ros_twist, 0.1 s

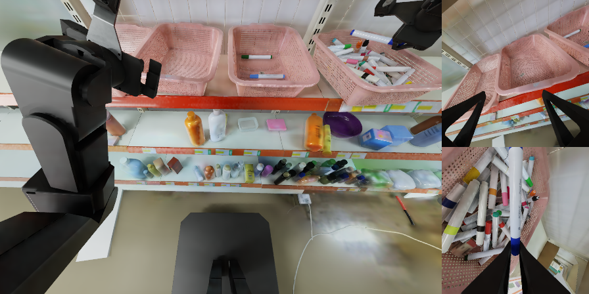R 646 -450 151, 52 -39 -76, 58 -50 65, 12. L 529 216 171, 93 0 -37, -15 -91 -39, 99. Base. Camera 218 26 338, 50 0 -87, 1 -100 0

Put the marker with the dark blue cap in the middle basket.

right_twist: {linear: {x: 0.010, y: 0.073, z: 0.035}, angular: {x: 0.66, y: -0.12, z: -0.04}}
right_gripper: {position: 0.000}
left_twist: {linear: {x: 0.000, y: 0.000, z: 0.000}, angular: {x: 0.00, y: 0.00, z: 0.00}}
left_gripper: {position: 0.099}
cmd_vel: {linear: {x: 0.000, y: 0.000}, angular: {z: 0.00}}
